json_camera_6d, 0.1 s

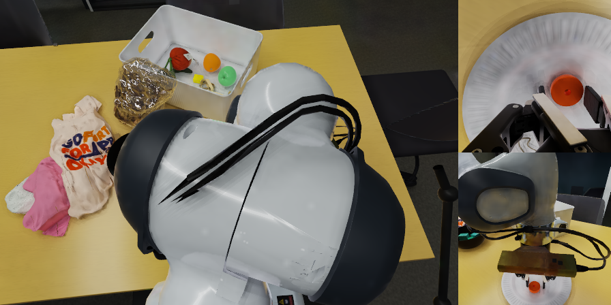R 154 29 886, 1 48 88, -85 46 -24, 47. Camera 820, 0 -47 -88
{"arm": {"position": [0.154, 0.029, 0.886], "rotation": [0.523, 0.746, -0.412, -0.852, 0.462, -0.245], "gripper": 0.047}}

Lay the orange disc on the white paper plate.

{"arm": {"position": [0.149, -0.004, 0.835], "rotation": [0.521, 0.747, -0.413, -0.853, 0.459, -0.246], "gripper": 0.046}}
